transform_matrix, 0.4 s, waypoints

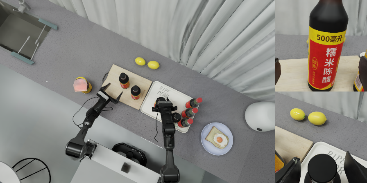R 474 -33 244, 73 40 -56, 47 -88 -1, 51. L 429 277 140, 96 -21 -18, -21 -98 2, 98. Camera 228 19 1418, 19 9 -98, 43 -90 0
right matrix: 0.502 0.472 0.725 0.474 0.256 -0.882 0.396 -0.033 0.826 -0.013 -0.563 0.244; gripper: 0.051
left matrix: 0.178 -0.207 0.962 0.429 -0.014 -0.978 -0.208 0.277 0.984 0.024 -0.177 0.140; gripper: 0.098

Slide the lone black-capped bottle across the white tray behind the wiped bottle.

right matrix: 0.610 0.475 0.634 0.469 0.330 -0.880 0.341 -0.038 0.720 0.001 -0.694 0.235; gripper: 0.052
left gripper: 0.099
